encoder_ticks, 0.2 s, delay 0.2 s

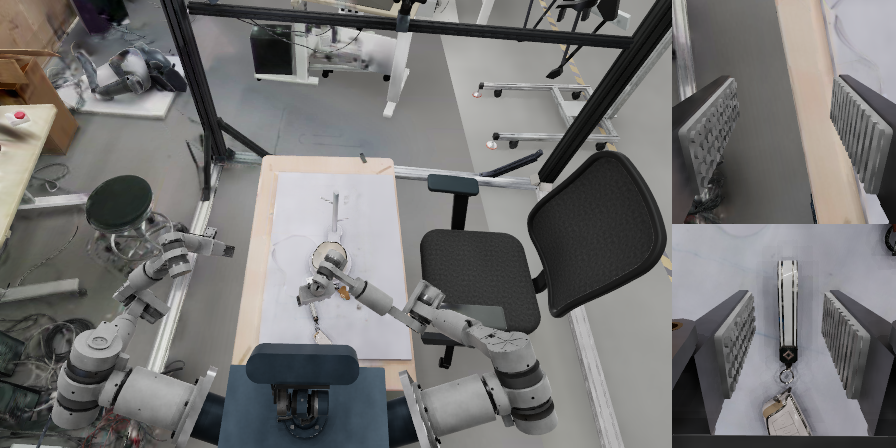R joints -49 109 55 -91 12 106 45, 366 18 115, 25 10 -96, 31 -95 -2, 35. L joints 37 82 -67 -122 -37 128 -58, 448 298 285, 43 -7 -90, -17 -98 -1, 47. Camera -141 -31 1326, 56 -2 -83, 1 -100 3
1490,3289,2674,1009,2189,3251,2563,35,2470,2980,1289,656,1625,3500,1388,47

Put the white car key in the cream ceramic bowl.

1489,3271,2625,1127,2209,3123,2576,36,2477,2994,1278,656,1644,3509,1404,48
